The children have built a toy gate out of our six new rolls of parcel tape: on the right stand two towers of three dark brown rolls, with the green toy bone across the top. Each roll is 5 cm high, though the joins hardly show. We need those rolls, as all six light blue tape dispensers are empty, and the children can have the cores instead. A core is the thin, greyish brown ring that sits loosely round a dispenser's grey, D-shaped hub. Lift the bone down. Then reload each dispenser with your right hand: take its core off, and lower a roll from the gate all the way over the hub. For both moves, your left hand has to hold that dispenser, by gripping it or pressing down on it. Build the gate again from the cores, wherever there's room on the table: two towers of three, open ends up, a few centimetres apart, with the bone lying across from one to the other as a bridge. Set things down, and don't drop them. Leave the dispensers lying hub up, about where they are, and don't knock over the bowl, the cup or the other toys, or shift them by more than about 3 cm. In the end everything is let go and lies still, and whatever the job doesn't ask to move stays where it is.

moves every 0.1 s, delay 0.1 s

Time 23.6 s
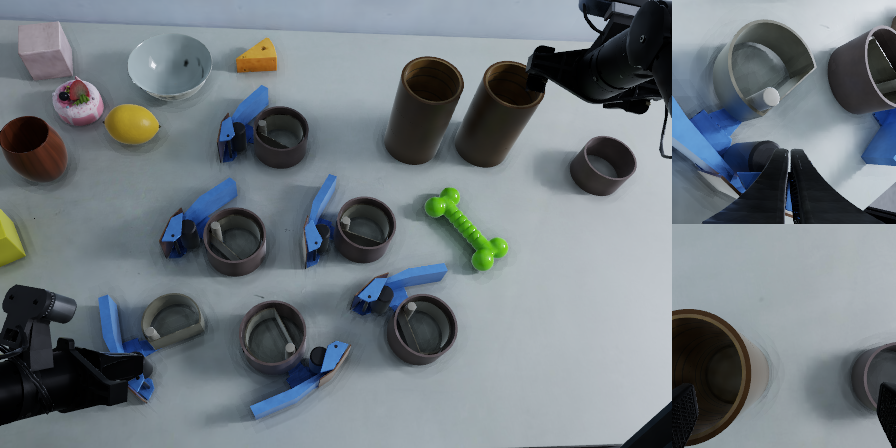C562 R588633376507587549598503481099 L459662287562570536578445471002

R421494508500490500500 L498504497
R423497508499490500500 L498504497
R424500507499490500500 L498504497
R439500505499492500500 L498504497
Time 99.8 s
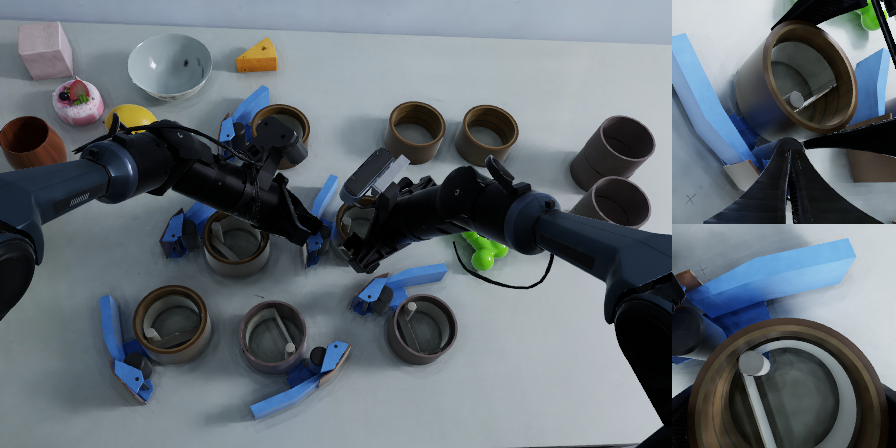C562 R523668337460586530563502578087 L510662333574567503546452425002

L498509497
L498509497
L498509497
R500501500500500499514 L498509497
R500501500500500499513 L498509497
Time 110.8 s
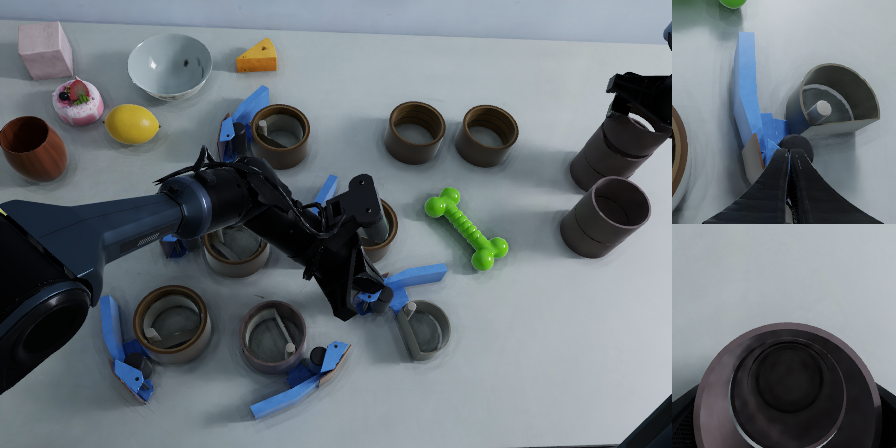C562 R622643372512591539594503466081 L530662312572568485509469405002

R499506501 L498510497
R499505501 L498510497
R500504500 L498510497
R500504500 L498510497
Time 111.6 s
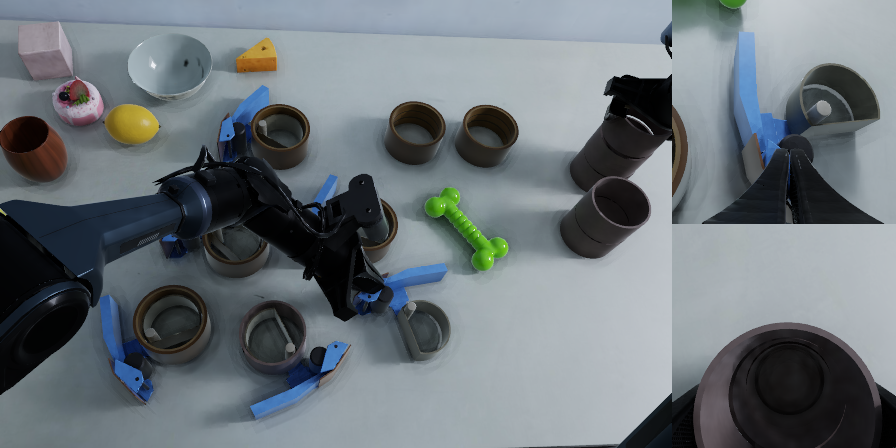C562 R622644372512591539594503466081 L530662312572568485509469405002

L498510497
R500500500500500500519 L498510497
R500500500500500500519 L498510497
R500500500501500500513 L498510497
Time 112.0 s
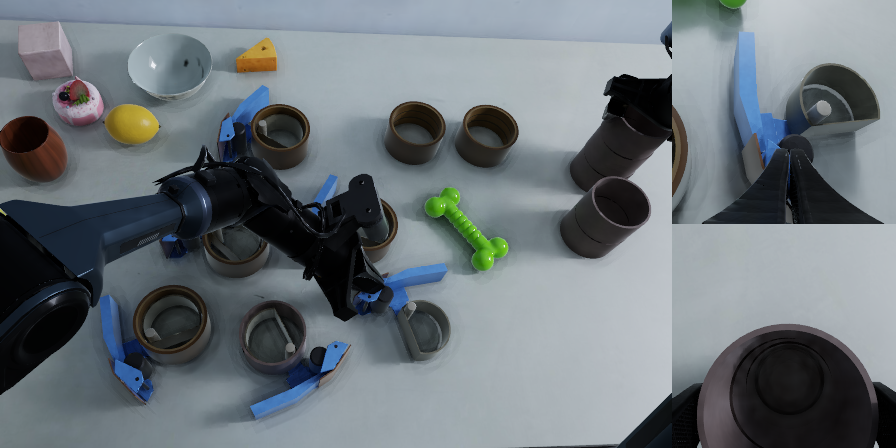C562 R622644372512591539594503466092 L530662312572568485509469405002

L498510497
L498510497
L498510497
R500485500 L498510497
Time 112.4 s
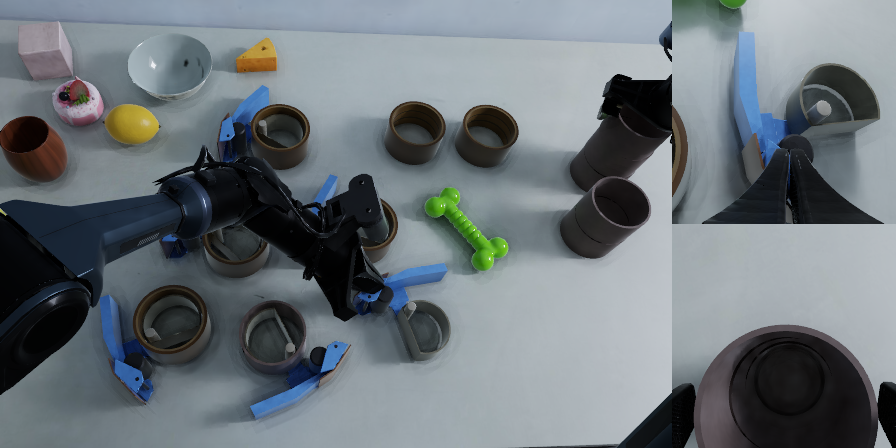C562 R622645372512591539594503465099 L530662312572568485509469405002

R499473500 L498510497
R496458500 L498510497
R493449499500499500500 L498510497
R470462500499496500500 L498510497
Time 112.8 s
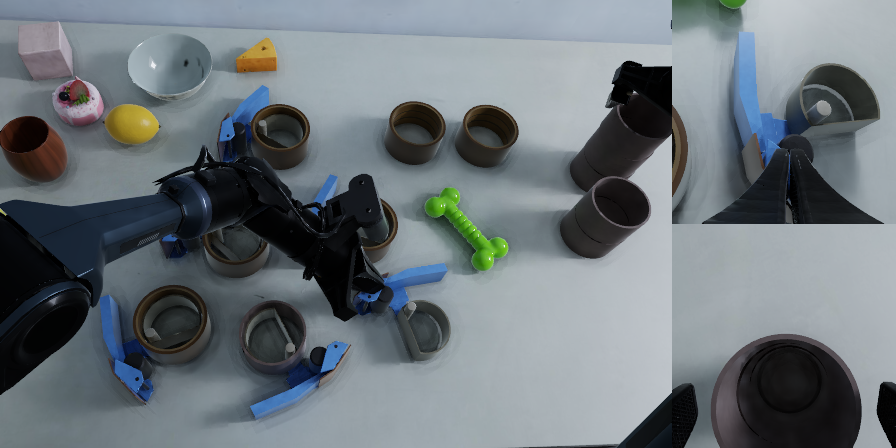C562 R622637373512591540594503465099 L530662312572568485509469405002

R447480503498493500500 L498510497
R429500506498490500500 L498510497
R424509506498490500500 L498510497
R426517506499490500500 L498510497
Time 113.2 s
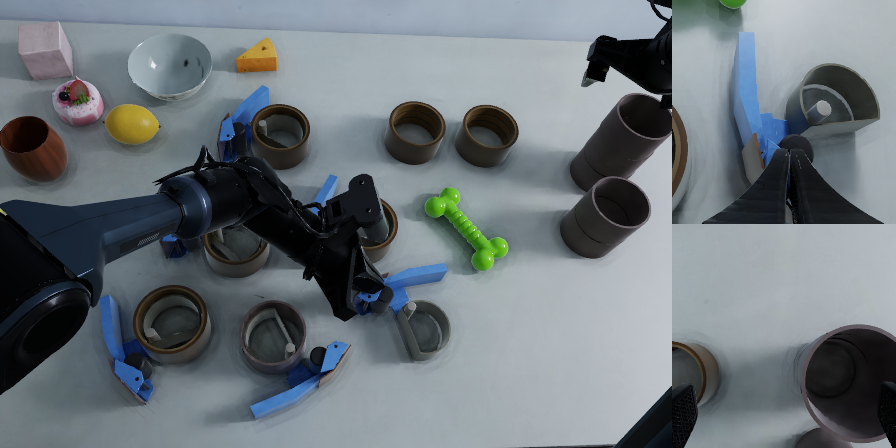C562 R606631375508591540596503473099 L530662312572568485509469405002

R430520508500491500500 L498510497
R432523509501491500500 L498510497
R432526509501491500500 L498510497
R432530509500491499500 L498510497
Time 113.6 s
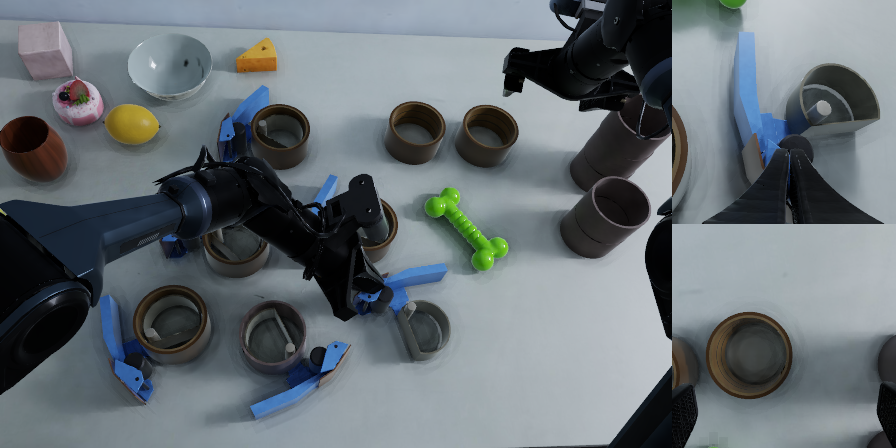C562 R582638376504592539599503484099 L530662312572568485509469405002

R432534509499491499500 L498510497
R434535509499492499500 L498510497
R436533508499492499500 L498510497
R448526507500494500500 L498510497
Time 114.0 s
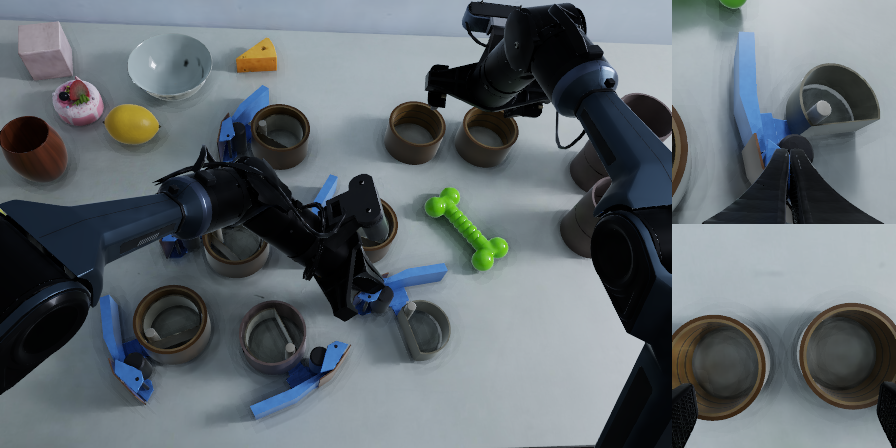C562 R559649378500592539600502494099 L530662312572568485509469405002

R459518507501495500500 L498510497
R477508506502497500500 L498510497
R490501505 L498510497
R498498504 L498510497
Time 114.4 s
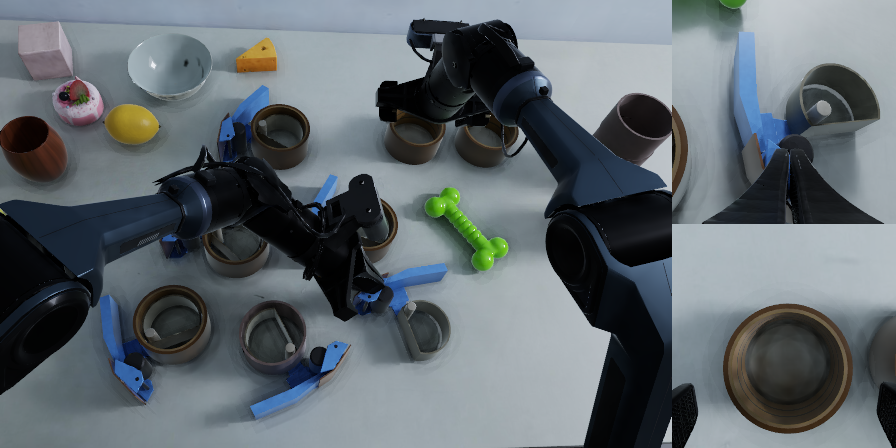C562 R546655379498593538600502500099 L530662312572568485509469405002

R500498504 L498510497
R500498504 L498510497
R500498504 L498510497
R500499502 L498510497
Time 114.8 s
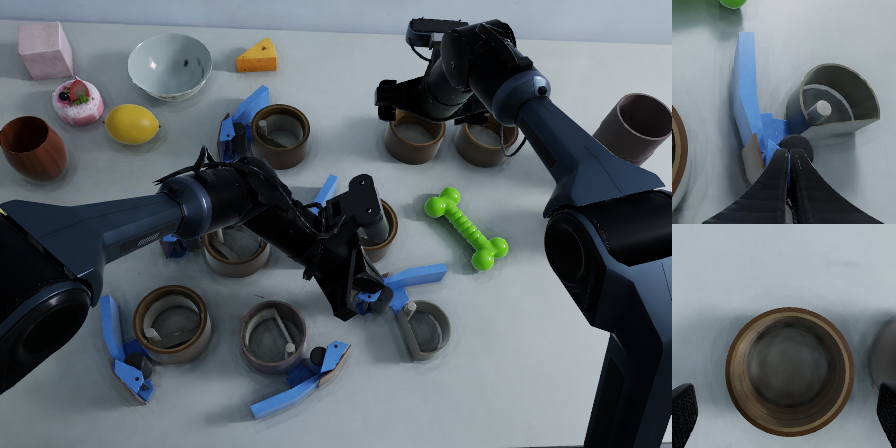C562 R546655379498592539600502500099 L530662312572568485509469405002

L498510497
L498510497
L498510497
L498510497
R501509505 L498510497
R501517511 L498510497
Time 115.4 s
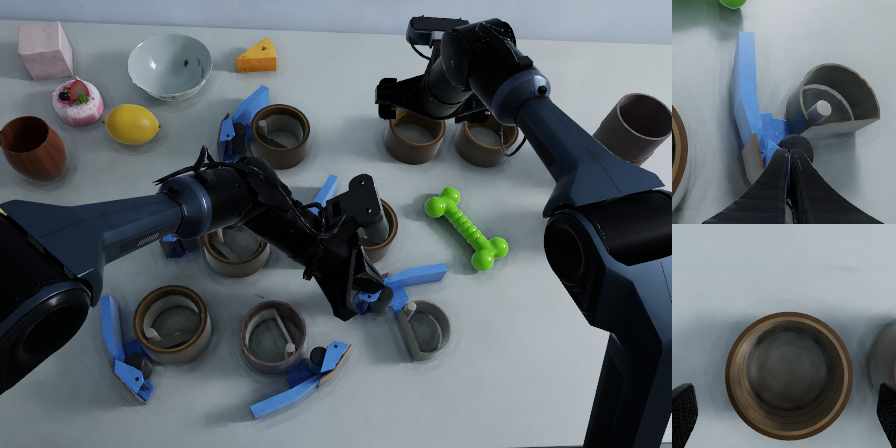C562 R546655380498592539600502500099 L530662312572568485509469405002

R500524511 L498510497
R501527508 L498510497
R502525504 L498510497
R502524502 L498510497
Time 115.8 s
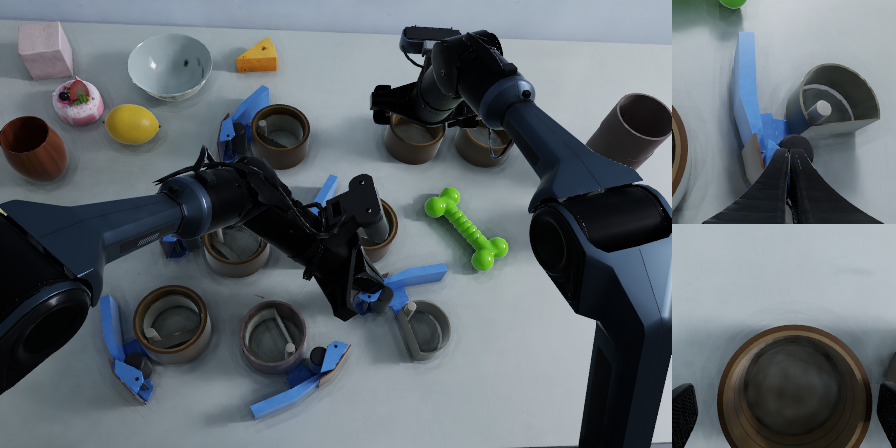C562 R545662383498592539600502500099 L530662312572568485509469405002

R503522499 L498510497
R503519498 L498510497
R503513498 L498510497
R503507498 L498510497
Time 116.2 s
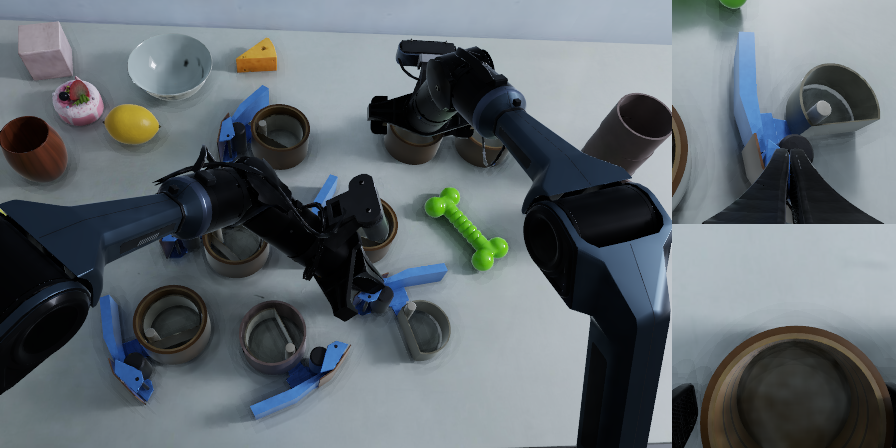C562 R545668384498592540600502501099 L530662312572568485509469405002

R503504498499501499479 L498510497
R503503498498501499479 L498510497
R502503497498500500489 L498510497
R502503497498500500492 L498510497
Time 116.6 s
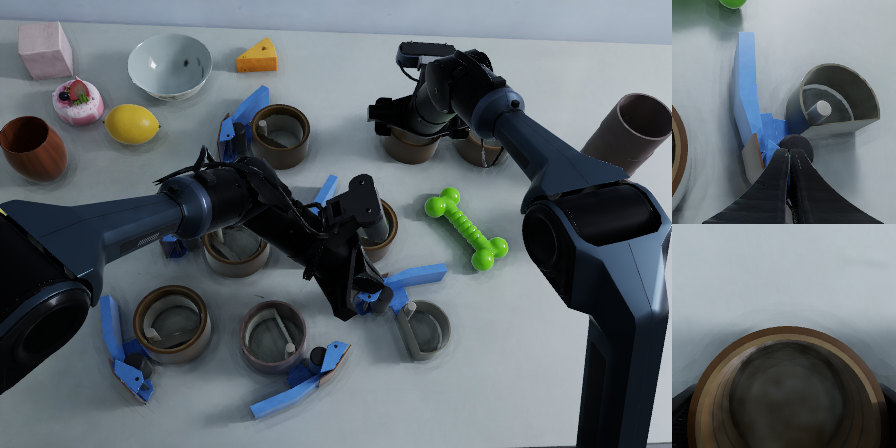C562 R545669384498592540600502500087 L530662312572568485509469405002

R502503497499500500492 L498510497
R502503498499500500492 L498510497
R502490497 L498510497
R502478497 L498510497
R506464487499497500490 L498510497
R508450479501494500490 L498510497
R512451462504486501490 L498510497
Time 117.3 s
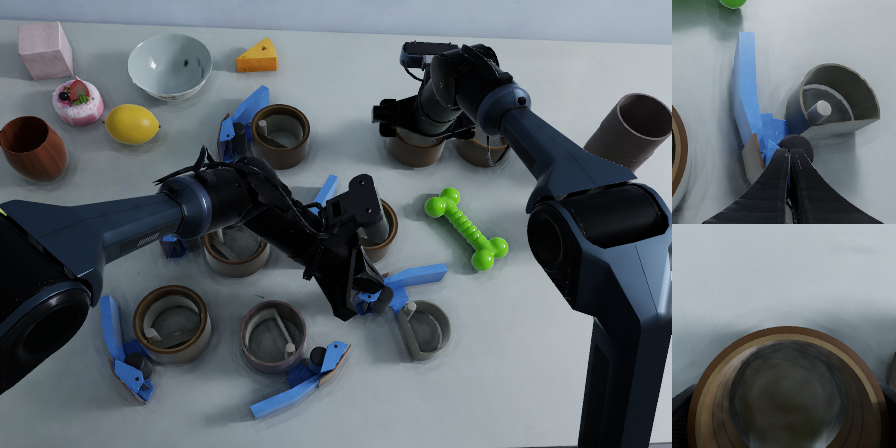C562 R547665380499593536600501501087 L530662312572568485509469405002

R515461446505481501490 L498510497
R513476435505477501490 L498510497
R509484433506475501490 L498510497
R502486433507474502490 L498510497
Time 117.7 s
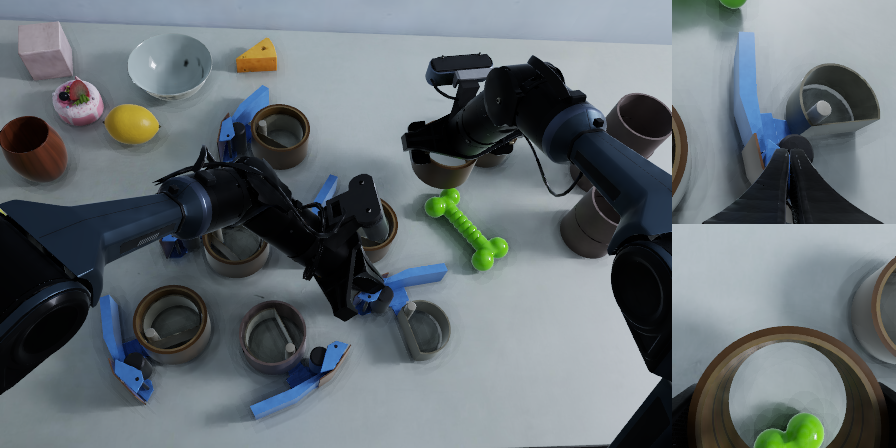C562 R553655361491593536598502521087 L530662312572568485509469405002

R498486433507474502490 L498510497
R492486433507474502490 L498510497
R488487432507474502490 L498510497
R483488432507474502490 L498510497
